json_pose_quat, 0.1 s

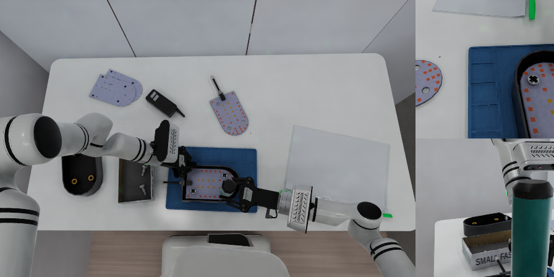R 231 -27 122, 21 94 -26, 98 -22 0, 32. L 311 74 50, 0 -58 -82, -100 1 0, 3. Camera 157 -2 852, 28 4 -96, 2 -100 -3
{"right": {"position": [0.231, -0.027, 0.122], "rotation": [0.378, -0.619, -0.499, -0.474], "gripper": 0.032}, "left": {"position": [0.311, 0.074, 0.050], "rotation": [0.214, 0.671, -0.677, 0.213], "gripper": 0.003}}

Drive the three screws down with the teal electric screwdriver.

{"right": {"position": [0.231, -0.026, 0.120], "rotation": [0.377, -0.620, -0.500, -0.473], "gripper": 0.000}, "left": {"gripper": 0.000}}
